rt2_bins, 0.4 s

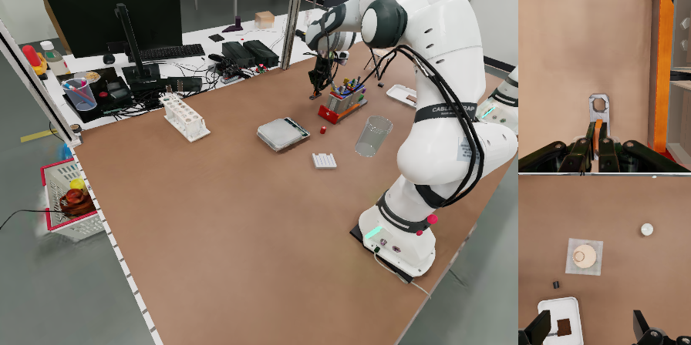R 579 -529 483, 12 -2 -99, 0 -100 2, 88. L 617 153 70, -2 0 -100, -100 -7 2, 8. Camera 4 1103 672, 47 -47 -75, -64 -76 8

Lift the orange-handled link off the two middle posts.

0 128 128 128 128 128 128 2 129 128 114 127 128 129 255
